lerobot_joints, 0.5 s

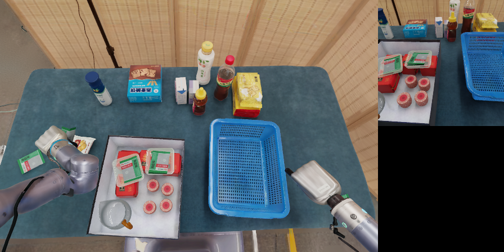R joints 14 -38 0 -116 -93 56 -29, 275 -391 150, -3 1 -100, 86 50 -2, 69, tips -22 81 126, -36 138 136, -34 80 85, -48 80 71, -62 79 58. L joints -78 -83 -6 -69 -48 66 45, 515 341 95, 19 -17 -97, 68 74 0, 5, tips -9 95 107, 8 108 136, 19 78 94, 34 77 79, 51 79 68. Camera 199 -22 831, 41 -7 -91, -12 -99 2
{"right_j1.pos": 13.8, "right_j2.pos": -37.8, "right_j3.pos": -0.3, "right_j4.pos": -115.6, "right_j5.pos": -93.4, "right_j6.pos": 56.2, "right_j7.pos": -28.5, "right_grip.pos": 67, "right_thumb_x.pos": -22.1, "right_thumb_y.pos": 80.9, "right_thumb_z.pos": 126.2, "right_index_x.pos": -35.6, "right_index_y.pos": 137.8, "right_index_z.pos": 135.8, "right_middle_x.pos": -34.5, "right_middle_y.pos": 80.2, "right_middle_z.pos": 85.3, "right_ring_x.pos": -48.3, "right_ring_y.pos": 80.1, "right_ring_z.pos": 71.0, "right_little_x.pos": -61.5, "right_little_y.pos": 79.2, "right_little_z.pos": 57.6, "left_j1.pos": -78.5, "left_j2.pos": -83.2, "left_j3.pos": -6.1, "left_j4.pos": -69.3, "left_j5.pos": -48.5, "left_j6.pos": 66.0, "left_j7.pos": 45.1, "left_grip.pos": 5, "left_thumb_x.pos": -8.7, "left_thumb_y.pos": 94.8, "left_thumb_z.pos": 106.7, "left_index_x.pos": 8.1, "left_index_y.pos": 108.5, "left_index_z.pos": 136.2, "left_middle_x.pos": 19.2, "left_middle_y.pos": 78.1, "left_middle_z.pos": 94.5, "left_ring_x.pos": 34.2, "left_ring_y.pos": 77.2, "left_ring_z.pos": 78.9, "left_little_x.pos": 50.9, "left_little_y.pos": 78.9, "left_little_z.pos": 68.4}

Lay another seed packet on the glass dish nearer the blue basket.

{"right_j1.pos": 8.4, "right_j2.pos": -39.8, "right_j3.pos": -2.2, "right_j4.pos": -107.4, "right_j5.pos": -95.7, "right_j6.pos": 61.6, "right_j7.pos": -22.5, "right_grip.pos": 73, "right_thumb_x.pos": -21.9, "right_thumb_y.pos": 81.4, "right_thumb_z.pos": 125.7, "right_index_x.pos": -35.6, "right_index_y.pos": 137.1, "right_index_z.pos": 135.9, "right_middle_x.pos": -34.5, "right_middle_y.pos": 80.2, "right_middle_z.pos": 85.3, "right_ring_x.pos": -48.3, "right_ring_y.pos": 80.1, "right_ring_z.pos": 71.0, "right_little_x.pos": -61.5, "right_little_y.pos": 79.2, "right_little_z.pos": 57.6, "left_j1.pos": -78.5, "left_j2.pos": -83.2, "left_j3.pos": -6.0, "left_j4.pos": -69.3, "left_j5.pos": -48.5, "left_j6.pos": 66.0, "left_j7.pos": 45.1, "left_grip.pos": 0, "left_thumb_x.pos": -8.6, "left_thumb_y.pos": 94.7, "left_thumb_z.pos": 107.2, "left_index_x.pos": 8.2, "left_index_y.pos": 108.6, "left_index_z.pos": 136.3, "left_middle_x.pos": 19.2, "left_middle_y.pos": 78.1, "left_middle_z.pos": 94.4, "left_ring_x.pos": 34.2, "left_ring_y.pos": 77.2, "left_ring_z.pos": 78.9, "left_little_x.pos": 50.9, "left_little_y.pos": 78.9, "left_little_z.pos": 68.4}
